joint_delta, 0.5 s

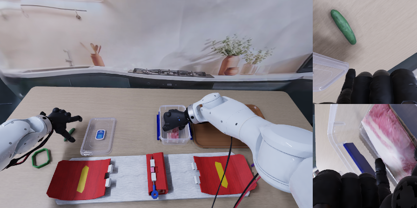R joints -29 -73 3 -28 -116 -16 -58, 585 -90 29, 25 -7 -96, -12 -99 4, 54, tips -13 -123 207, -11 -189 197, -10 -146 111, 0 -145 100, 18 -139 91. L joints 59 -36 -44 -68 59 -13 -3, 545 394 49, 3 -26 -97, 100 -3 4, 89, tips -24 90 211, -14 202 208, -2 137 116, 12 137 103, 26 136 94. Camera 84 -9 698, 69 0 -72, -1 -100 0

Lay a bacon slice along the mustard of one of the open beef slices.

R545606521299524402570492i500500500 L500500500500500500500499t500500500i500500500
